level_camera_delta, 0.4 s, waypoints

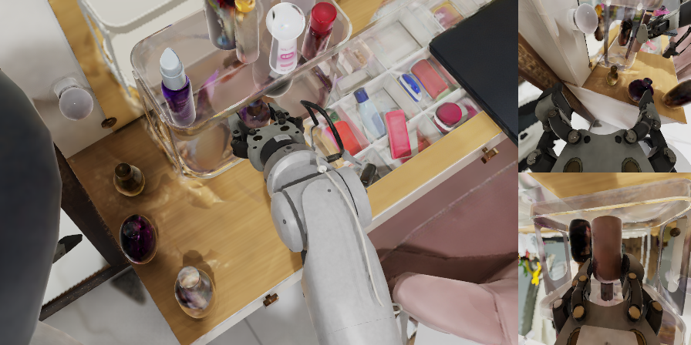R -8 847 414, -32 56 76, -92 -1 -38, 50. L -287 826 268, 57 24 79, 82 -3 -57, 121. Camera 953, 0 93 36, 100 0 0

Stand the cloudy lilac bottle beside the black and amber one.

R480515545501499500459
